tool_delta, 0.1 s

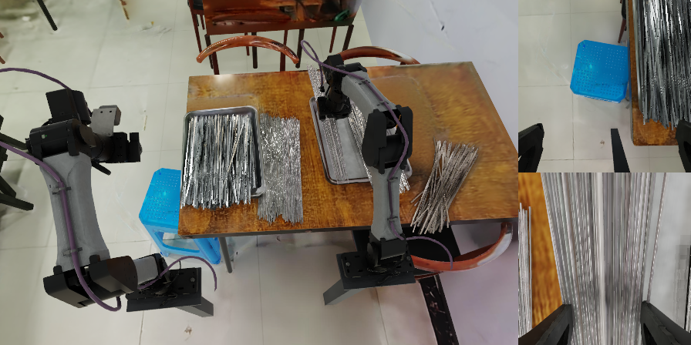R 226 855 679, 1 98 18, 100 -2 8, 45. L -356 636 410, -2 88 48, 100 0 5, 90. Camera 956, -2 88 48, 100 2 0

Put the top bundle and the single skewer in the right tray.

R545527470503514499455 L500500500
